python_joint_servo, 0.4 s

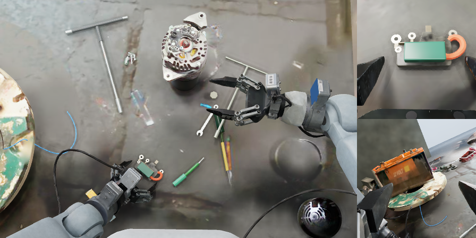R joints -48 44 -9 80 61 4 -68, 409 -69 388, 13 99 4, 92 -11 -37, 79. L joints 67 -49 30 -84 -29 4 -10, 282 100 12, 52 -43 -74, -64 -77 -1, 94. Camera 107 -3 1456, 22 0 -97, 2 -100 0
right.servo_j([-0.839, 0.764, -0.156, 1.392, 1.059, 0.063, -1.180])
right.gripper.move(0.079)
left.servo_j([1.173, -0.859, 0.525, -1.463, -0.502, 0.065, -0.176])
left.gripper.move(0.094)

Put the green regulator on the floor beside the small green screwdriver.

right.gripper.move(0.080)
left.servo_j([1.206, -0.792, 0.516, -1.567, -0.518, 0.089, -0.204])
left.gripper.move(0.095)
